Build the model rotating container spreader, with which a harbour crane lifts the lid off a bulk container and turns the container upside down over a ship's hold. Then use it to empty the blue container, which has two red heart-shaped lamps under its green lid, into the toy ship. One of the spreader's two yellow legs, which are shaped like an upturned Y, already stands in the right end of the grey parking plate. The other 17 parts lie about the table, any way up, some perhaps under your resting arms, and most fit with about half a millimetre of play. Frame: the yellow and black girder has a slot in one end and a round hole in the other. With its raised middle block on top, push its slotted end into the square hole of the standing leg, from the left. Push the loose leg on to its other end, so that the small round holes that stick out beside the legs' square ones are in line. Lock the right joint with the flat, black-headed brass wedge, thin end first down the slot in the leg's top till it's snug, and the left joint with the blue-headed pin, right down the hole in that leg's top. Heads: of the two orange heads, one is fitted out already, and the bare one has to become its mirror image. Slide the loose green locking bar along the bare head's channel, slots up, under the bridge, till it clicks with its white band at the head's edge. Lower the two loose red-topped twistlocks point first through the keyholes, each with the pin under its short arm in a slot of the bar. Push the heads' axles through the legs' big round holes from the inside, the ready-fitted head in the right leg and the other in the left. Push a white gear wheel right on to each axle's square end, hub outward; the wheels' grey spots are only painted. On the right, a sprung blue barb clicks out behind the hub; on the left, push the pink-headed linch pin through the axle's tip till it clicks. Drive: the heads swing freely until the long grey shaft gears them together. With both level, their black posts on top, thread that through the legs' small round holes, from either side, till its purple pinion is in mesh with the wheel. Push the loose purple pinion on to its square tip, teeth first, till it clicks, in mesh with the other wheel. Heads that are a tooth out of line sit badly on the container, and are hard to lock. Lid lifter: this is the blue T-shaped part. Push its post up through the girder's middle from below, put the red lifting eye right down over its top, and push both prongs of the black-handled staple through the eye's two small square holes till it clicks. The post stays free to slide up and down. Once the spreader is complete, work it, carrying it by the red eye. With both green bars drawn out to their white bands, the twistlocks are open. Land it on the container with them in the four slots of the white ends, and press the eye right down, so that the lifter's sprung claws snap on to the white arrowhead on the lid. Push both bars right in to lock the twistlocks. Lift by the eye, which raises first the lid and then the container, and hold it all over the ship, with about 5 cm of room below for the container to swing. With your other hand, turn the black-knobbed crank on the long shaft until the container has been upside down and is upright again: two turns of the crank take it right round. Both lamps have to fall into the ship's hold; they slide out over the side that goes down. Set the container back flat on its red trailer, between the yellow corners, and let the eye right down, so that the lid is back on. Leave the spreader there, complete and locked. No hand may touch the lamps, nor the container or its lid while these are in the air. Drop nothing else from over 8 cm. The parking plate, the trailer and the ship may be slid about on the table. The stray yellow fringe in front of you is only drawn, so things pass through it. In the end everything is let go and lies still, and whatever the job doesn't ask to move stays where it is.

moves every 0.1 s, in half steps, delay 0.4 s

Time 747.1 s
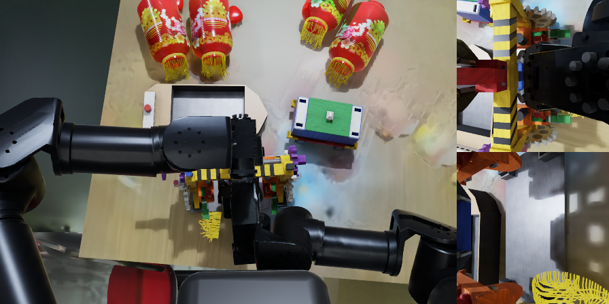C577 R500762301496574567400500494050e584704245 L500730304500599517400501495023e417660280

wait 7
L500502502
L499502506
L500502510
L498502513
L498500511502498502516
L498500509502498502516
L500500508502498500513
L500496508
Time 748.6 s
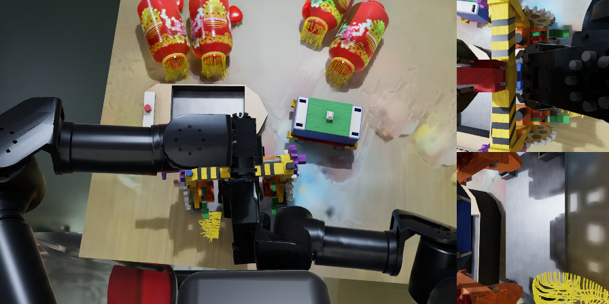C577 R500762301496574567400500494050e584704245 L500731305500599516400501496023e418660280

L500496508
L500494510
L498494511
L500482508
L499472506
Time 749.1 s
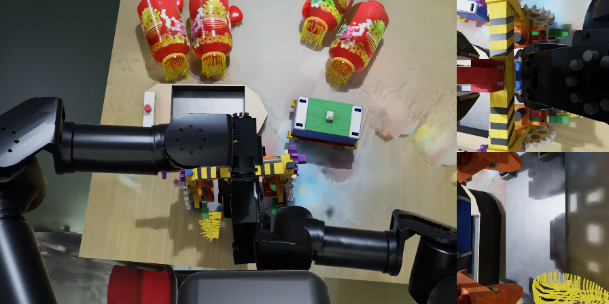C577 R500762301496574567400500494050e584704245 L500732304500599516400500495036e418660280

L499454504
L499444504
L501438504
L501438504
L500458508
L500480512e498482502
L498492511e500486502
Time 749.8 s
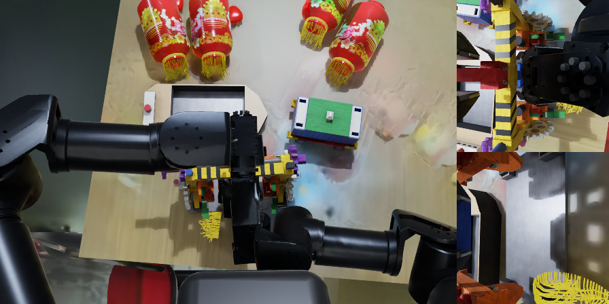C577 R500762301496574568400500494050e584704245 L500724303499599515400500495036e417658281

L498492511
L500494508
L500494508
L500494508
L500494508
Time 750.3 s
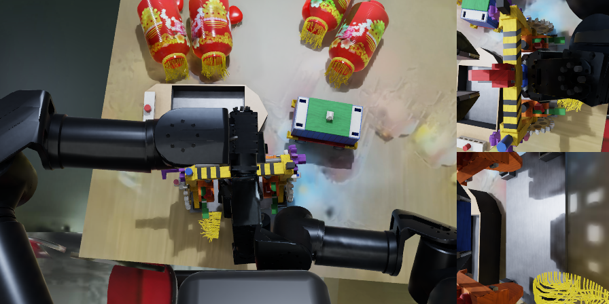C577 R500762301496574568400500494050e584704245 L500718302500599516400500495036e416654281

L500494508
L500496508
L499496506
L501498504
L501498504
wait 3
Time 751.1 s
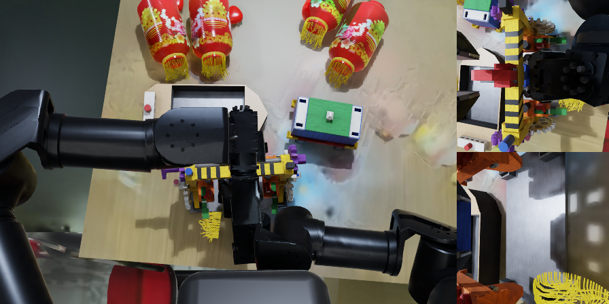C577 R500762301496574568400500494050e584704245 L500718303500599516400500495036e416654281

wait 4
R500504500
R500506500
R502506500500500500516
R502506500498500500516
R502506498498500500514
R502504500500500498505
R502504500
R502504500
hold
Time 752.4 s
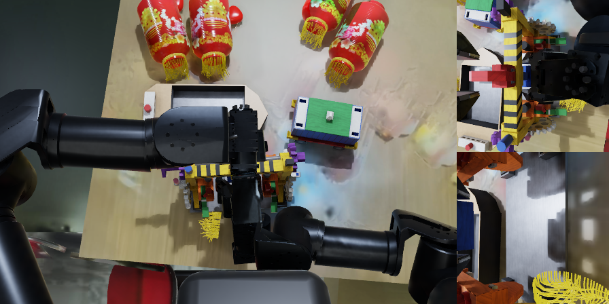C577 R500763302495574568400499494062e584704245 L500717303500599517400501495036e416653281

R502494491
R501484484
R500480478
R502480477
R504480477
R503488483
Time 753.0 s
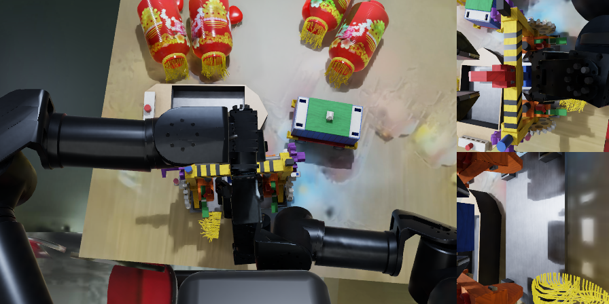C577 R500762301496573568400500494064e585704245 L500717303500599517400501495036e416653281

R501488482
R502484479
R502480477
R503488483
R501488484
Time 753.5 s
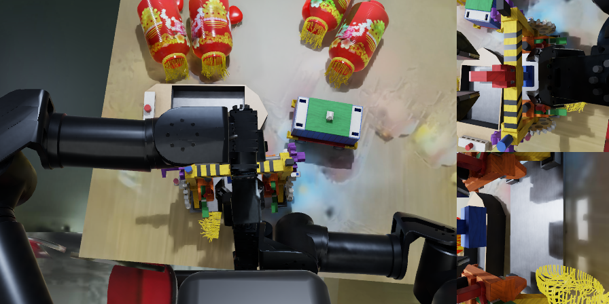C577 R501757297496573568400500494064e587704245 L500717303500599517400501495036e416653281

R502484479
R501480475
R501488482
R500496492
hold
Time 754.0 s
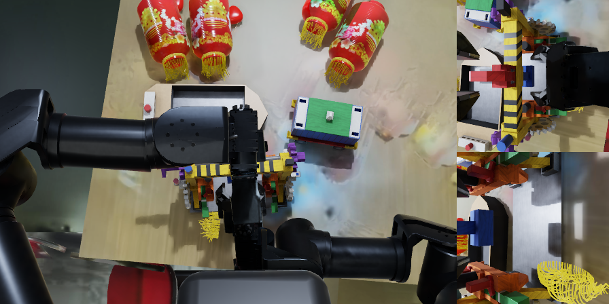C577 R501752292496573568400500494064e588703244 L500717303500599517400501495036e416653281

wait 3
L508480498
L518460499
L524428495497490494500
L523410493494480489500
L517408491493474485500e496452501
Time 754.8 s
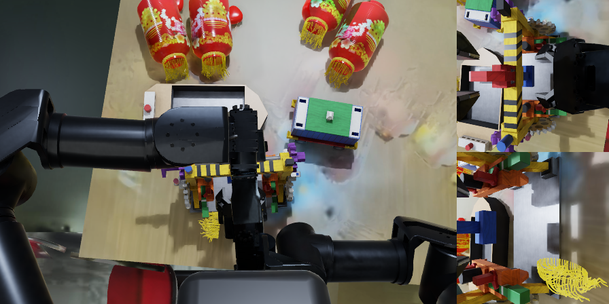C577 R501750290496573568400500494064e588703243 L501717303500599516400500495036e416653281

L508418488491472485500e489450498
L493430493493470487500
L486442491493470485500
L479456486491468483500
L475462487489468484500e460482481
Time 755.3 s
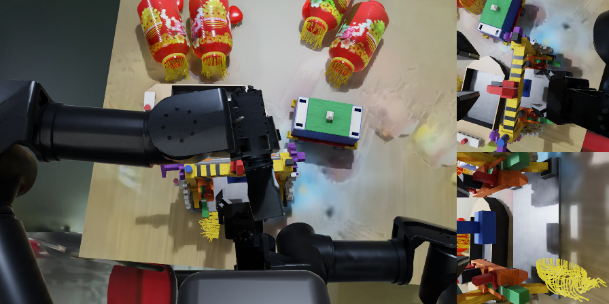C577 R501750290496574568400500494064e588703243 L505699301505599511402507479036e417647282

L473472485489470484500e457484480
L468472490493468485500
L465480486491468483500
L465486486489468484500
L463492487489468484500
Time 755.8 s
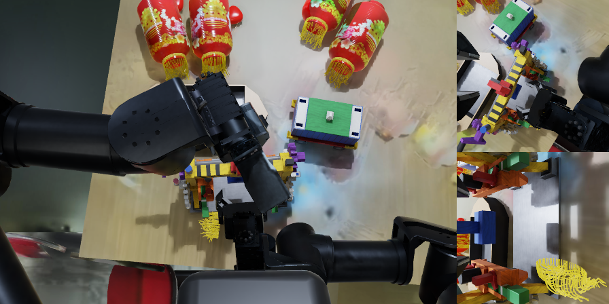C577 R501750290496574568400500494064e588703243 L502688298515599505412516454036e411642279

L462494485489470484500
L458498484489468484500
L457502486489468484500
L455506486489468484500
L453508487489468484500
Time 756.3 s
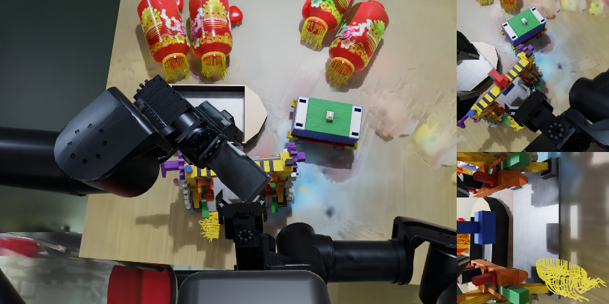C577 R501750290496574568400500494064e588703243 L494682296528596504432523430036e400643273

L450512485489468484500
L448514486489468484500
L446520486489468486500
L444524486489468486500
L442530485489468484500
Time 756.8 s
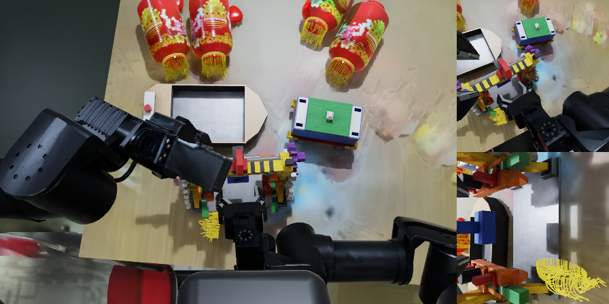C577 R501750290496574568400500494064e588703243 L482683292542591505461523411036e388650262

L438532486489466484500
L436538486487468486500
L434544486487470486500
L451534489490480492500
L449540489491480496500
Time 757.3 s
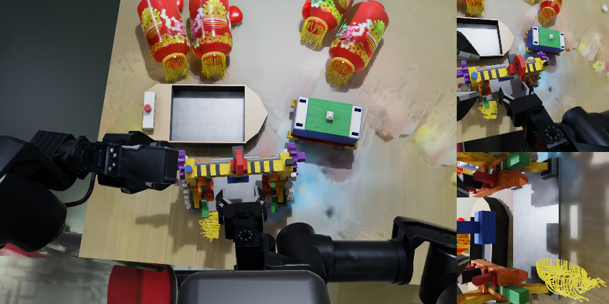C577 R501750290496574568400500494064e588703243 L469687289553584511491518402036e376655244

L449544489490478492500
L442550487489478494500
L446552486489482494500
L446558486490482492500
L445560488491482494500
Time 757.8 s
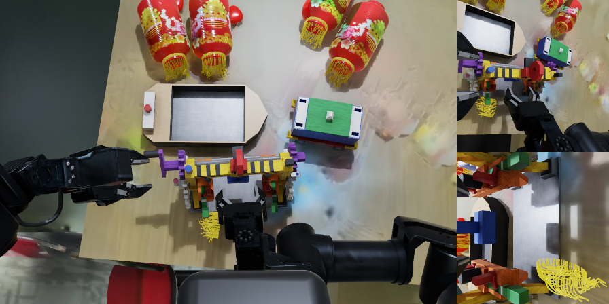C577 R501750290496574568400500494064e588703243 L457695288559578518514512402036e368642220

L449560488491484496500
L457552490493488495500
L466546490493492497500
L472538493495492497500
L478530494496494499500
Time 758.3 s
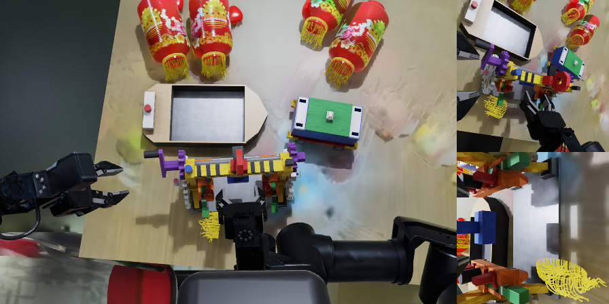C577 R501750290496574568400500494064e588703243 L445707286562575523529505405036e369628210

L480528494
L487520496
L491518496498498498500
L493514495
L493514495
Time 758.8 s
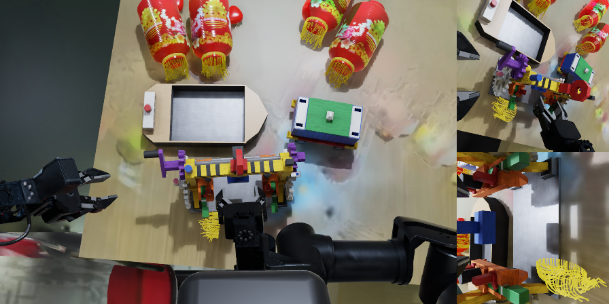C577 R501750290496574568400500494064e588703243 L438715285562575524535501406036e369628209

L495512497
L495512495
L495512495500498498500
L495510497
L497506496
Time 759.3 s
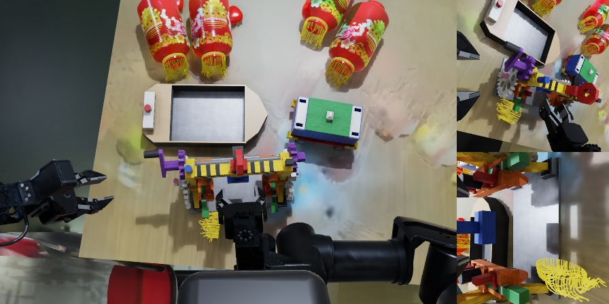C577 R501750290496574568400500494064e588703243 L435719285562575525536501407036e369629209

hold
hold
hold
hold
hold
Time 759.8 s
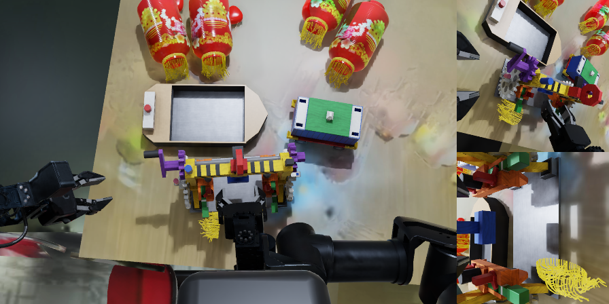C577 R501750290496574568400500494064e589703243 L434721285562574525537501407036e369629209

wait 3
R503498495496492503506
R507496493494486503506
R515488493495478505500
R518484490495470505500
R518486497496478503500
R518486497496480503500
R516484489495474505500
R519484494498480502500
R520484496498480502500
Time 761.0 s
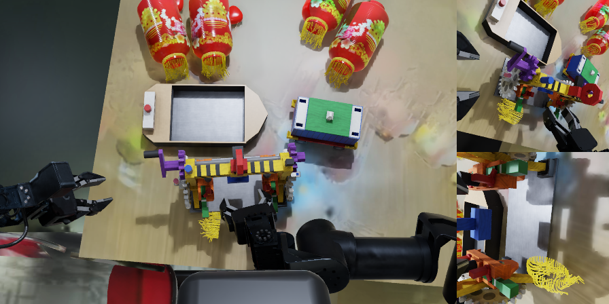C577 R502749286482577561403495478070e597698244 L434721284562574525537500407036e369629209

R516484489497474505500
R521482494499478504500
R521482494500480502500
R521480492500478502500
R521480492502478502500
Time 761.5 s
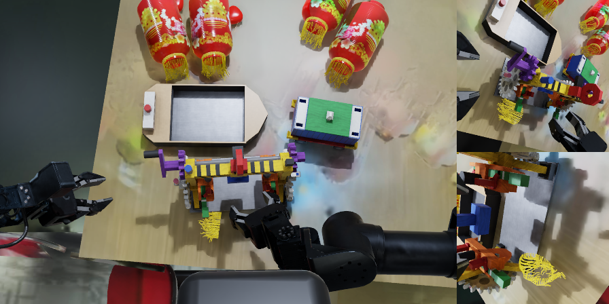C577 R506746282466579551410489457070e607688244 L434721284562574525537500407036e369629209

R516484499502486502500
R516482499504486501500
R516478497506482501500
R520476496506482499500
R518478499506486499500
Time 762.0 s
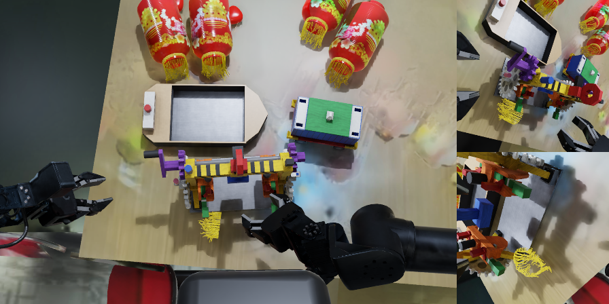C577 R510742279455578543421487440070e616678242 L434721284562574525537500407036e369629209

R515476503508486498500
R513472506509482496500
R512468508513482495500
R510472510512486498500
R504474511510486498500
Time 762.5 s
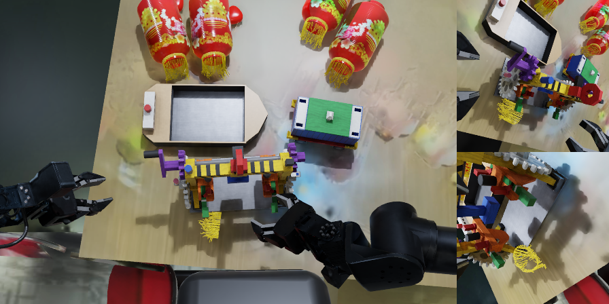C577 R514738277448577538430489429070e620671239 L434721284562574525537500407036e369629209

R503472518511484496500
R500470520511482496500
R500472520509486496500
R496474523510486498500
R492474524508482498500
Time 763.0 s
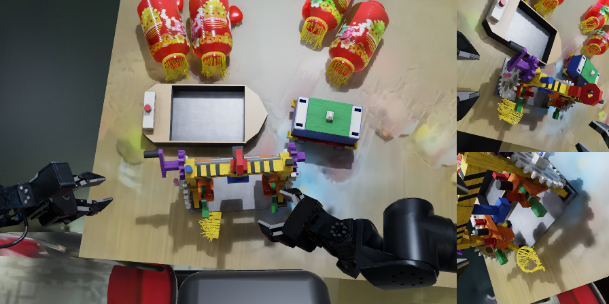C577 R516732277445575537440496420070e623666238 L434721284562574525537500407036e369629209

R493474526508480498500
R493474528510482498500
R493478526508484498500
R491478526504482501500
R491478528504480501500
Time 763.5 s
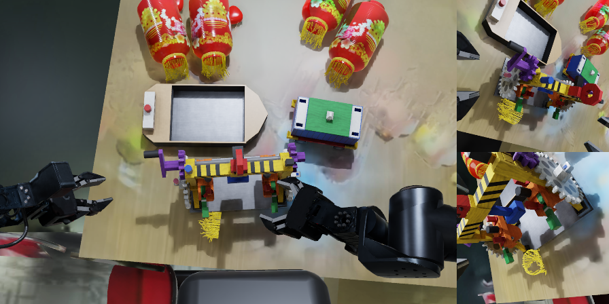C577 R516727281442575533453503412070e623663241 L434721284562574525537500407036e369629209

R493480526506484499500
R490482524504482501500
R488480525502478502500
R489482529502478502500
R490484522502484502500e492506512
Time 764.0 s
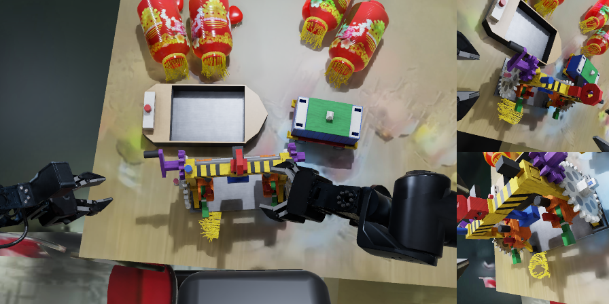C577 R514722286437574525469507405070e622661244 L434721284562574525537500407036e369629209

R492486520502484502500e492506510
R488486521501480504500
R488486523501480504500
R490486522500480502500
R490484522500478502500
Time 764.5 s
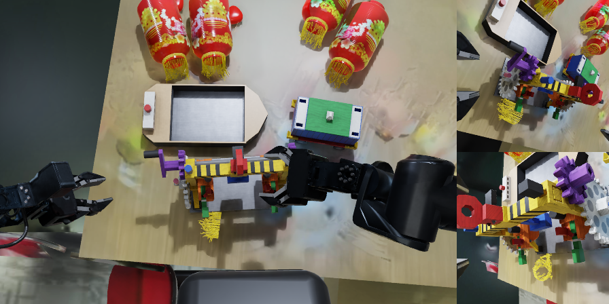C577 R512717292433573515488508401070e620660248 L434721284562574525537500407036e369629209

R493490518502486502500
R496496509
hold
hold
hold
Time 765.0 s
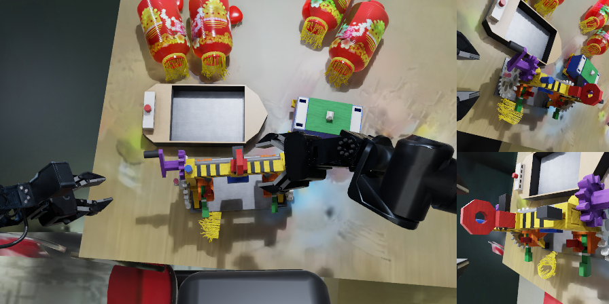C577 R509714296429571502505508401070e618660252 L434721284562574525537500407036e369629209

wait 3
R493508505498500500500
R485516509494500499500
R481520508494500499500
R483518505494500501500
R485518505494500501500
R487516505494500499500
R486514503
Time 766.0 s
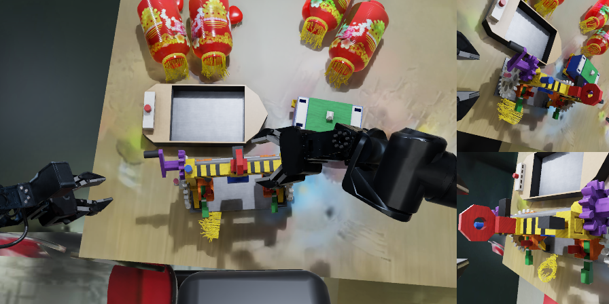C577 R507715298430571500507507400070e616661254 L434721284562574525537500407036e369629209

R490510502
R492510500
R492510500
R491512498
R492512500
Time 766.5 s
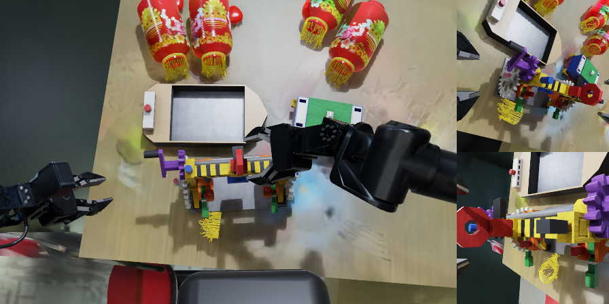C577 R504719300430571498507503400070e612663258 L434721284562574525537500407036e369629209

R492510500
R494508499
R494508499
R494510499
R495508497
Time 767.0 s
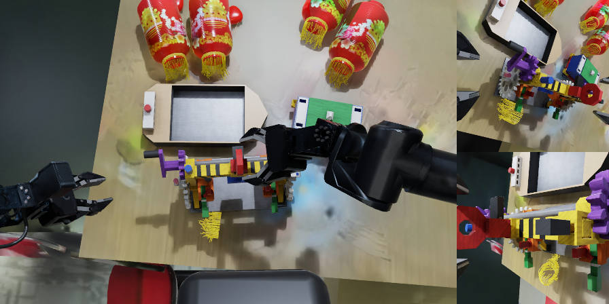C577 R502720300430571498507503400070e611665259 L434721284562574525537500407036e369629209

R495508497
R496506499
R496506499
R496508499
R496508499
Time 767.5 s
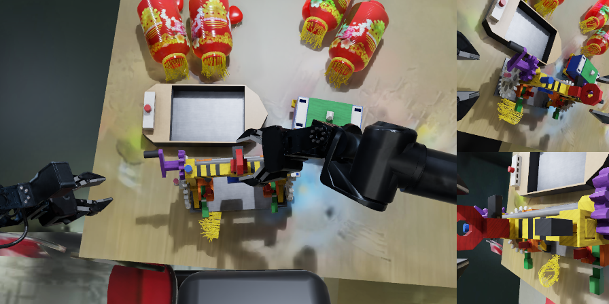C577 R500722300430571498507503400070e609666260 L434721284562574525537500407036e369629209

R496508499
R496506501
R496506499
R496506499
R496508499
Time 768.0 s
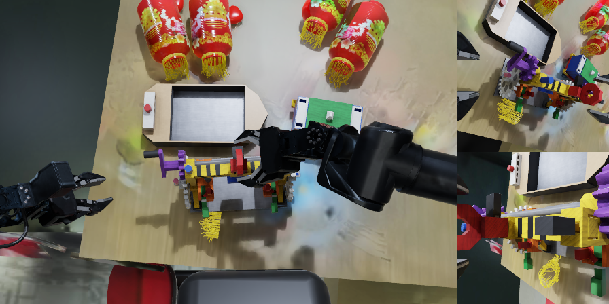C577 R499723300430571497507503400070e609666260 L434721284562574525537500407036e369629209

R498506498498500500460
R500504498498500500460
R500502498498500500460
R500502498500500500460
R500502498500500500460
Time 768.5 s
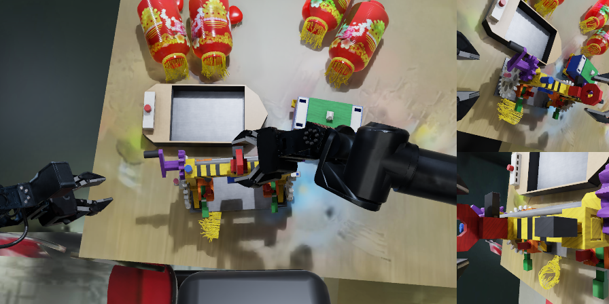C577 R498724300430571497507503400065e608667261 L434721284562574525537500407036e369629209

R500502498500500500460
hold
hold
hold
hold
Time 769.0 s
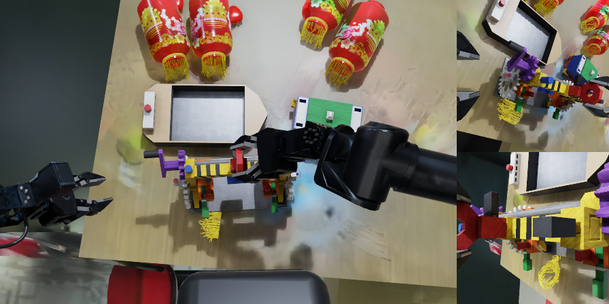C577 R498724300430571497507503400050e608667261 L434721284562574525537500407036e369629209

R500488498
R500476498
R500466500
R498474502
R498474502
R500470502
R498462502
R498472502
R498472502
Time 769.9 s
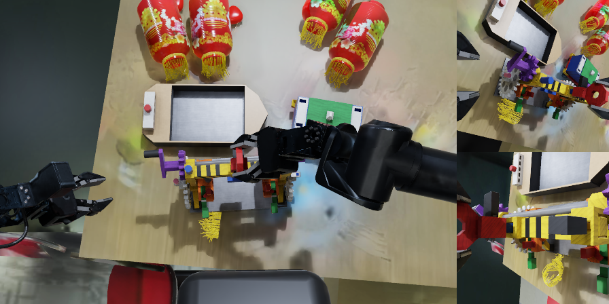C577 R498721299430571497506502400050e608666261 L434721284562574525537500407036e369629209

R500468502
R498462502
R498474502
R498478502
R500478502
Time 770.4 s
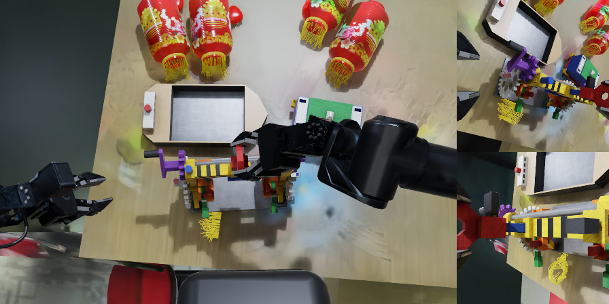C577 R498715299430571497506502400050e608663262 L434721284562574525537500407036e369629209

R500474502
R500476502
R498476502
R496470503
R497466505
